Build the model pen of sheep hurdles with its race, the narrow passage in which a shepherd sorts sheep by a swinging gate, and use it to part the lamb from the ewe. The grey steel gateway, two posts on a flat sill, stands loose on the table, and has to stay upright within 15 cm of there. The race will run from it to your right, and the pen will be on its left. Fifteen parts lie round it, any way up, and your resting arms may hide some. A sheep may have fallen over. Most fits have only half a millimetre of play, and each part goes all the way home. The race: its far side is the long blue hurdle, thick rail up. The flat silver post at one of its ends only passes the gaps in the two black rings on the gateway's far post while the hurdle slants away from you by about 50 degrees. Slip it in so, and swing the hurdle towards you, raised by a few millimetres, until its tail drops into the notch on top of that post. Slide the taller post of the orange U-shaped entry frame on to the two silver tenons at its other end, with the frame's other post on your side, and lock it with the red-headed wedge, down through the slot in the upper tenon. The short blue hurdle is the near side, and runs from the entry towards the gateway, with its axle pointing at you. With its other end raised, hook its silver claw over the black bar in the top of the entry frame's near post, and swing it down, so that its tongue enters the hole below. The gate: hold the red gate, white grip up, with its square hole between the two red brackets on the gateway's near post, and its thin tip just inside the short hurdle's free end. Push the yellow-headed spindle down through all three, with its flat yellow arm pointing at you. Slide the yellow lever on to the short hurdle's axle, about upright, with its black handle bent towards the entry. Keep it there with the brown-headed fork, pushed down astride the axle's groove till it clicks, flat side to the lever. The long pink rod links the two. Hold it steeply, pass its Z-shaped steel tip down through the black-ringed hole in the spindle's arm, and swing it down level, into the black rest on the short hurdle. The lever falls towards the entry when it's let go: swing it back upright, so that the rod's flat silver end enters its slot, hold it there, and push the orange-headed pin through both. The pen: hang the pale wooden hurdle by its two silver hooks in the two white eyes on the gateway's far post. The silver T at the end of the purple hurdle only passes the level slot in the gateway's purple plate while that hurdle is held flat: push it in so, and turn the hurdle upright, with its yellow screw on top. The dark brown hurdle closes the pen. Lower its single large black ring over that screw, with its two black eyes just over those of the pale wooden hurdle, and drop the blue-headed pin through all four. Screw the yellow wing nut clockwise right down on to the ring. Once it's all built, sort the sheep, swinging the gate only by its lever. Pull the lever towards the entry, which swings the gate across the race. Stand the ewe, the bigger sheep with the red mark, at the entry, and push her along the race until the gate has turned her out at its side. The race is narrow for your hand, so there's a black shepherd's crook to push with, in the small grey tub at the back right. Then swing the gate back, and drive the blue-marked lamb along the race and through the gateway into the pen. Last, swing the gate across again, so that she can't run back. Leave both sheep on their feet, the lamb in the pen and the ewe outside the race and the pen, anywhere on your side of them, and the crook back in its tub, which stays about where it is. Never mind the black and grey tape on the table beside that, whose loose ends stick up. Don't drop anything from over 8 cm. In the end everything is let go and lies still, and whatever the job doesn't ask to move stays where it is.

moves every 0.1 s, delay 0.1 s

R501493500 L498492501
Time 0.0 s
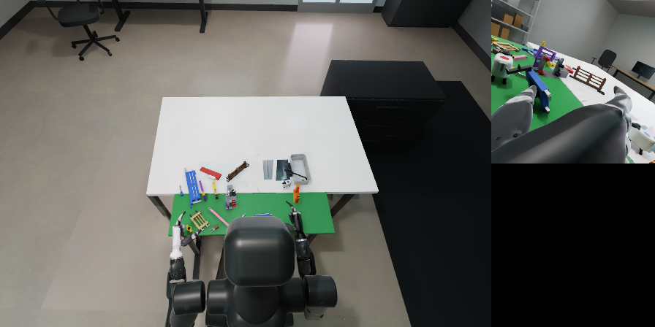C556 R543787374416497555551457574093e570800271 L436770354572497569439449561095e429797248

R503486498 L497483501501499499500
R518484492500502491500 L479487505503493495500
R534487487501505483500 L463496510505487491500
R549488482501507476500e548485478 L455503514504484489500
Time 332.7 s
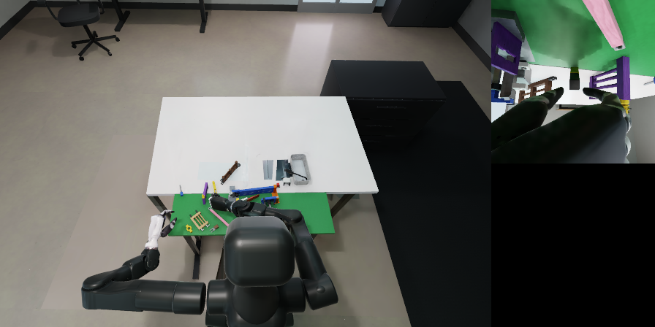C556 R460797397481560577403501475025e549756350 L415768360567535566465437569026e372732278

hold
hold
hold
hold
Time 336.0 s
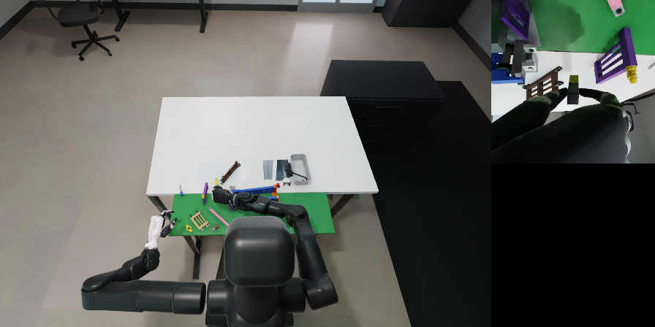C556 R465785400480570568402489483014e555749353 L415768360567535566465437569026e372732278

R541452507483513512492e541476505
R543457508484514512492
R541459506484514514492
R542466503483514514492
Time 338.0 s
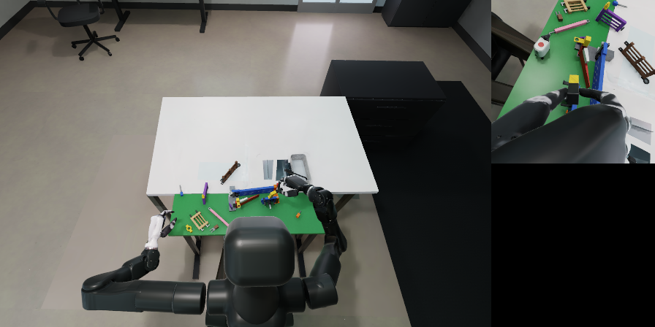C556 R538758386432573495472480594014e596770328 L415768360567535566465437569026e372732278

R520547478483510511492
R515545484486508507492
R510541489489506506492
R504529500494503503492
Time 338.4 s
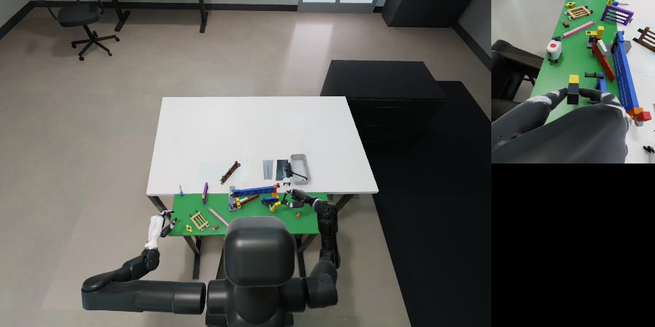C556 R545772380422562490483494598014e591783316 L415768360567535566465437569026e372732278

R501520508e508499494
R500509507e510495498
R502504501
R502500500
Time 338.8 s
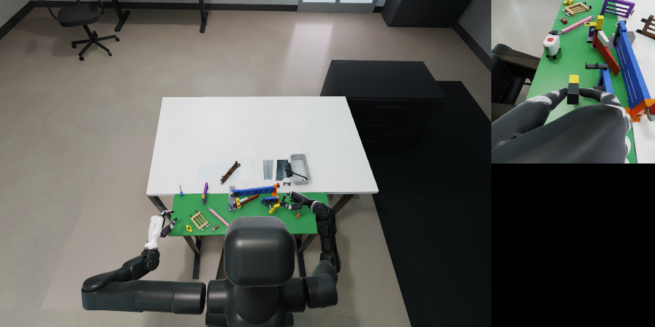C556 R545780382420559489486500599014e592785312 L415768360567535566465437569026e372732278

hold
hold
R499499503501498501492
R498498505502496502492
R498499505501496503492
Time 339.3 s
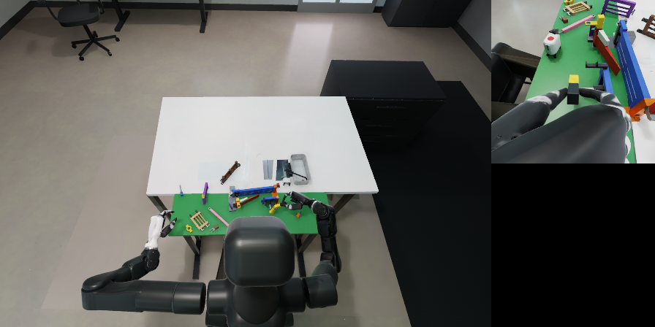C556 R545781382420559488484499599014e592784312 L415768360567535566465437569026e372732278

R498498504e509493502
R500498502e510494500
R502500500
hold
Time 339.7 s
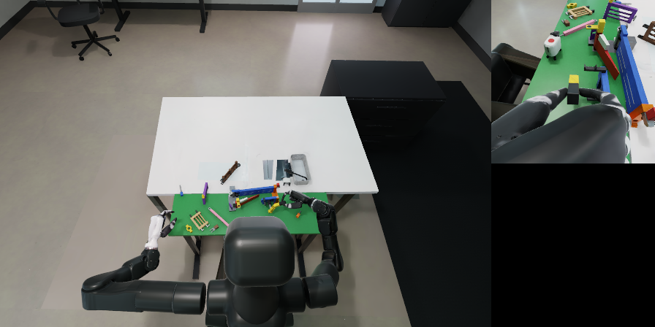C556 R545780383419557486481498598014e594783313 L415768360567535566465437569026e372732278

hold
hold
R500500502500501499492
R501501503
R500500502
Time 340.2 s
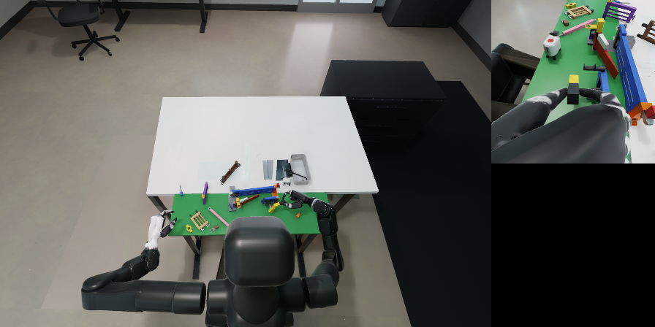C556 R545780383419557486482498598014e594782313 L415768360567535566465437569026e372732278

R500500502e506497500
Re506497499
hold
hold
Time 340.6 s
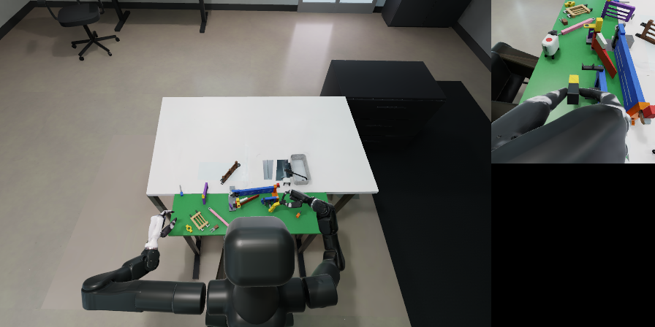C556 R545780384419558487482498598014e595782313 L415768360567535566465437569026e372732278

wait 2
R499500500
R498499500
R499499501
R499500502
R499501503e508494501
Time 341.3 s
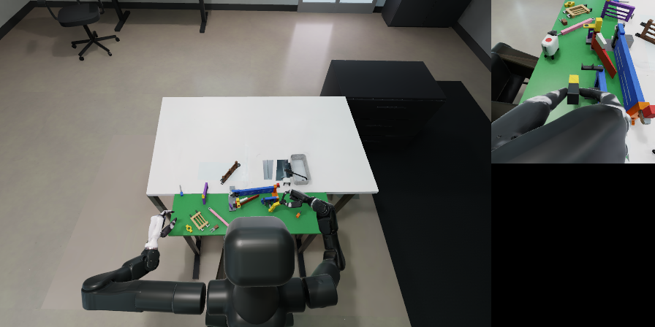C556 R545780384419558487483498598014e596781314 L415768360567535566465437569027e372732278

R499501503e509494500
R502501502
R502500503
R500500503
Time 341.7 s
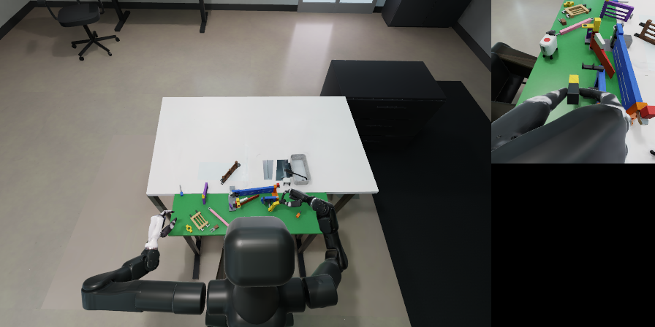C556 R544780385419558487482498598014e598780314 L415768360567535566465437569027e372732278

R500500502
hold
hold
hold
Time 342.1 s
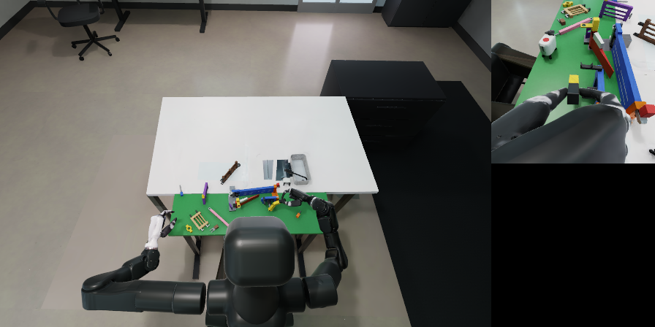C556 R544780386419557487483499598014e597780315 L415768360567535566465437569027e372732278

hold
R499500499500503500492
R498499497500506499492
R497500497500504499492
R497501498
R499502500
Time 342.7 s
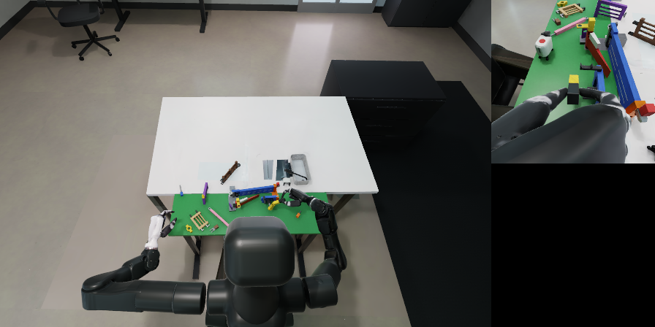C556 R544779386419558491487498599014e597781314 L415768360567535566465437569027e372732278

R501503500
R502503500
R502503499
R502501499
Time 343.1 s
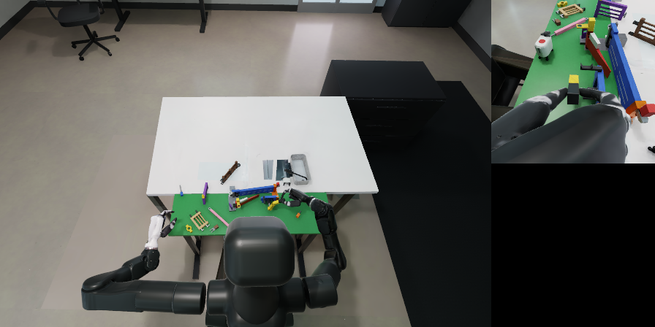C556 R544780386419558491487498599013e596781314 L415768360567535566465437569027e372732278

R502500500
R502499500
R501499500
R500500501
R499502502e502498501
R499501502e503498500
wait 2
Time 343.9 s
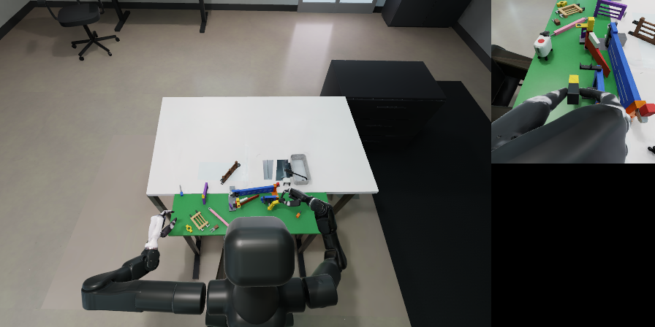C556 R544780386419558491487498599013e597780314 L415768360567535566465437569027e372732278

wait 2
R500500501
R499501502
R499501503500501501492
R499500503
R500499503
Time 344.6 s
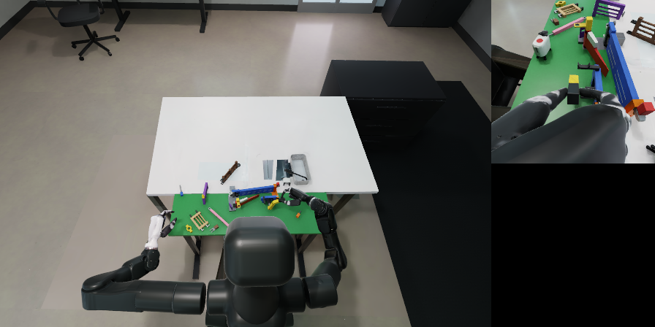C556 R544780387419558491488498599013e597780315 L415768360567535566465437569027e372732278

R501498503500501500492
R499499502
R497500502
R498502502
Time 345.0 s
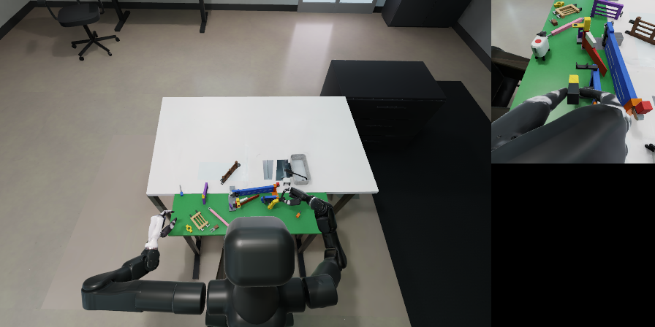C556 R544780388419558491489499599013e597780315 L415768360567535566465437569027e372732278

R500503502
R501502502
R502501501
R502500501
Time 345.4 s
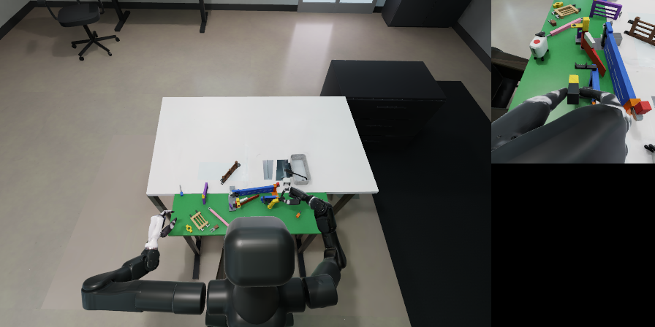C556 R544780388418557492489499599013e596780315 L415768360567535566465437569027e372732278

R502500501
R501499501
R501499501
R500499503
R499501504
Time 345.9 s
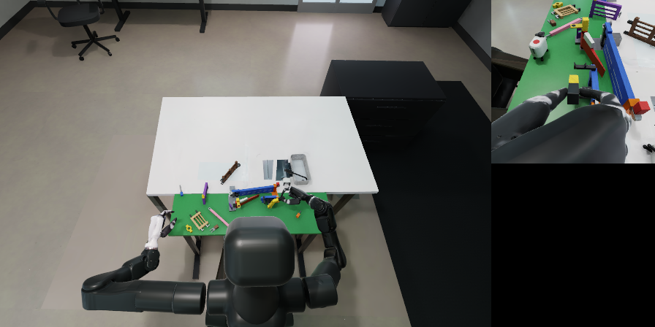C556 R544780389418557492489499599013e596780316 L415768360567535566465437569027e372732278

R498501503
hold
hold
hold
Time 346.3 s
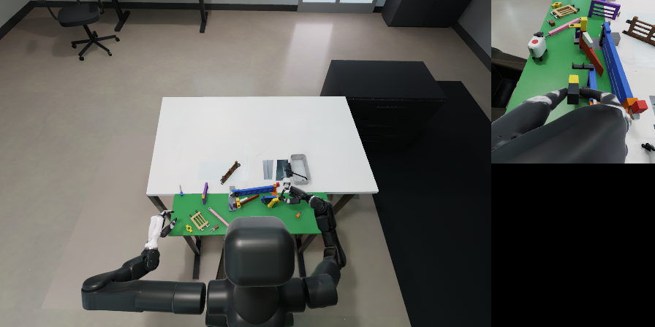C556 R544780390418557492489499599013e596780316 L415768360567535566465437569027e372732278

hold
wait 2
R500500501
R500500503
R500500504
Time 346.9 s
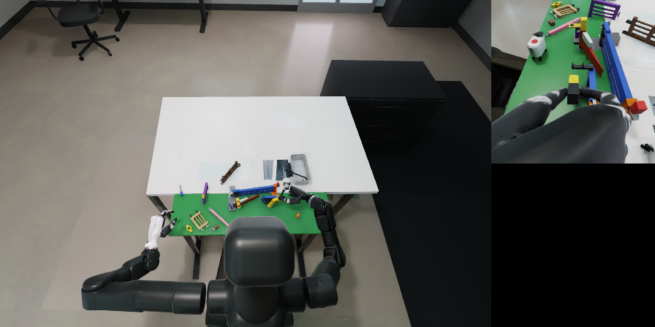C556 R544780390419557492489499599013e596780316 L415768360567535566465437569027e372732278

R499500504
R500500503
R500500502
R500500502
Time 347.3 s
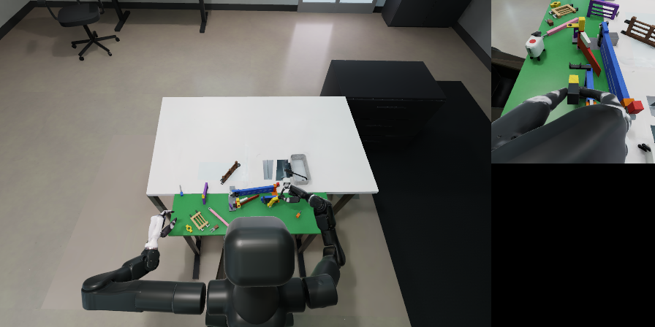C556 R544780391419557492489499599013e595779317 L415768360567535566465437569027e372732278

hold
hold
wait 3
R503502500500500504492
R507505500499500509492
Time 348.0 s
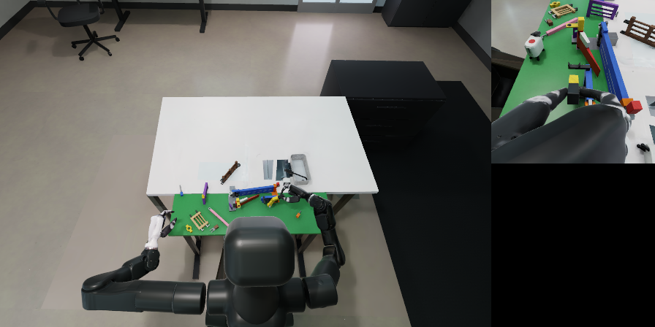C556 R543780392418557492489498599013e595779317 L415768360567535566465437569027e372732278

R509506500499501512492
R510508499498502512492
R509508499498501511492
R508508499498501510492
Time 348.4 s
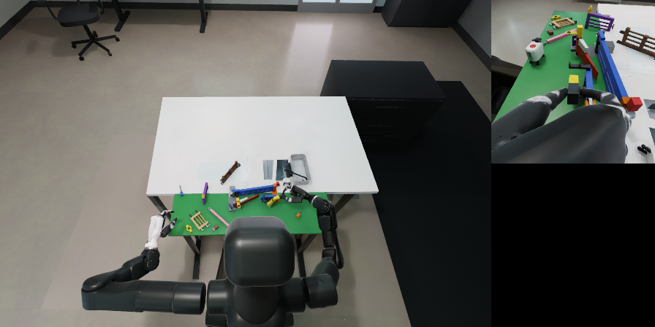C556 R546782392411546492489497599013e594781315 L415768360567535566465437569027e372732278

R506506499498501508492
R506506498499501508492
R506506498499500509492
R506506498498500508492
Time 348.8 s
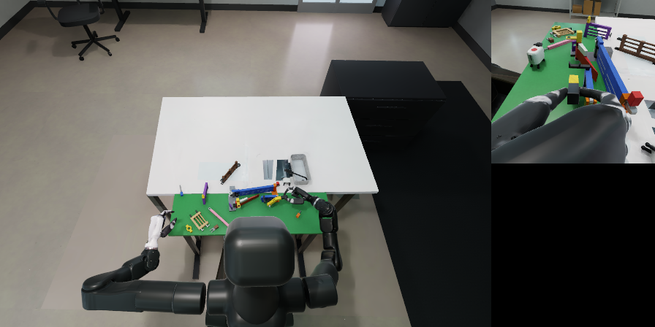C556 R548783392408537492490496599013e593783314 L415768360567535566465437569027e372732278

R503504499498500504492
R501501499
hold
hold
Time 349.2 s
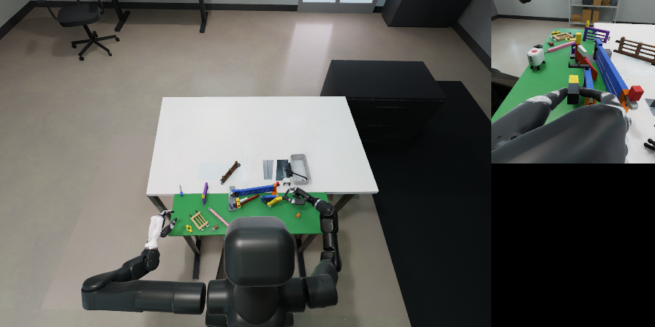C556 R550785392405532492490497599013e592784313 L415768360567535566465437569027e372732278

R500500498
hold
R500500499500500501520
R500500499500500501520
R500500499500500500513
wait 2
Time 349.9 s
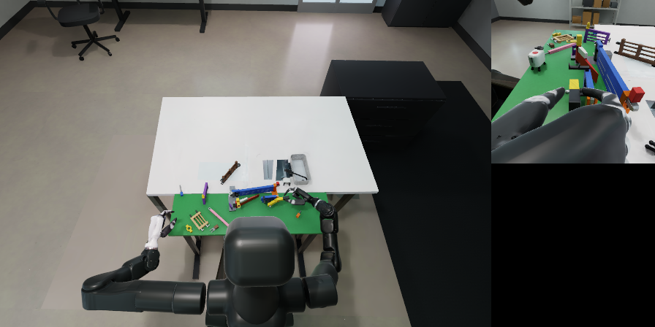C556 R549785392405531491490497599022e592784313 L415768360567535566465437569027e372732278

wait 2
R506494501
R512487501
R515483502
R516481503
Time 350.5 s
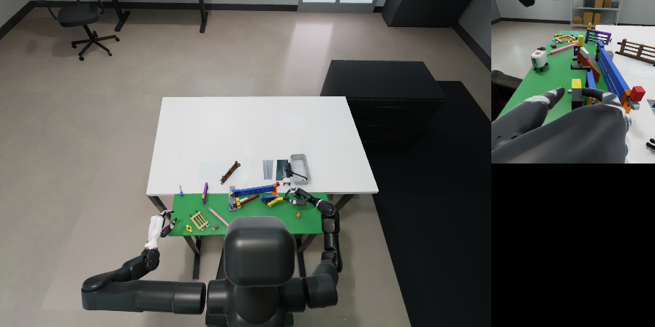C556 R552783391405530491490498599022e594783313 L415768360567535566465437569027e372732278

R510487503
R505493502e509494501
R501497501e506496500
hold
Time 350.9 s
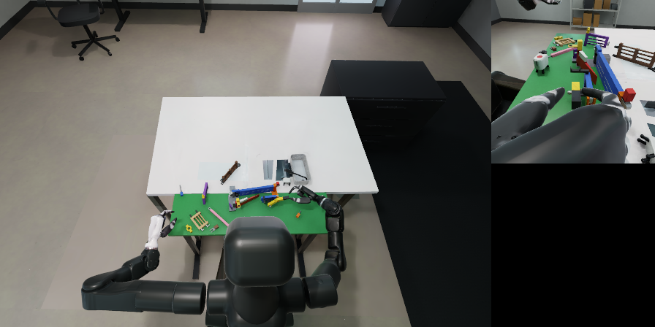C556 R555779392405530491490498599022e597781313 L415768360567535566465437569027e372732278

hold
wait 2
L505504500499503504500
L509509500497506508500
L514512501496509511500
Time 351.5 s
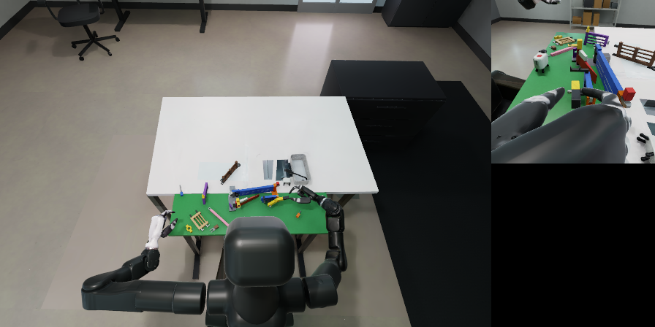C556 R555779392405531491490498599022e597780313 L416769360568538563469437571027e372732278

L517512502495511513500e500501499
L523513502494514516500e500501502
L527514501494516517500
L529517500493518518500
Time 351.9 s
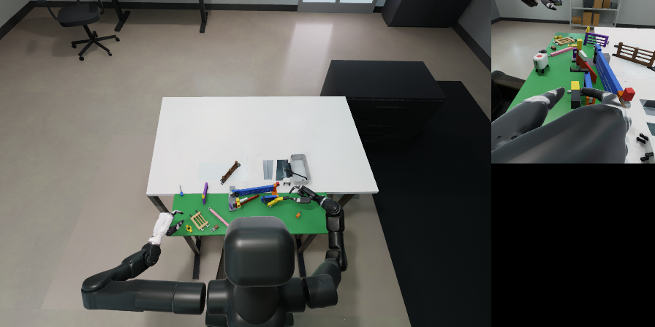C556 R555779392405531491490498599022e598780313 L423774361568554550491439578027e372732278

L531513503494518519500
L531512505495518520500
L532511506495519519500
L532511507495519518500
